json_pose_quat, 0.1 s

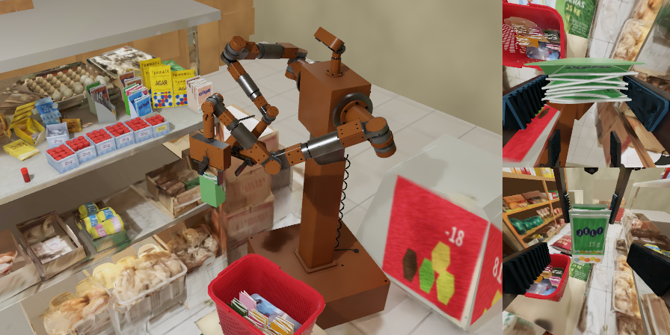R 480 85 -81, 77 55 -32, 58 -81 1, 87. L 563 140 -70, 2 3 -100, 57 -82 -1, 74. Camera 906 1538 957, -28 -78 -56, -94 34 0
{"right": {"position": [0.480, 0.085, -0.081], "rotation": [0.175, -0.773, -0.250, -0.557], "gripper": 0.087}, "left": {"position": [0.563, 0.140, -0.070], "rotation": [0.011, -0.954, -0.301, -0.013], "gripper": 0.074}}

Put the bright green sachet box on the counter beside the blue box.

{"right": {"position": [0.501, 0.098, -0.089], "rotation": [0.174, -0.773, -0.246, -0.558], "gripper": 0.088}, "left": {"gripper": 0.069}}
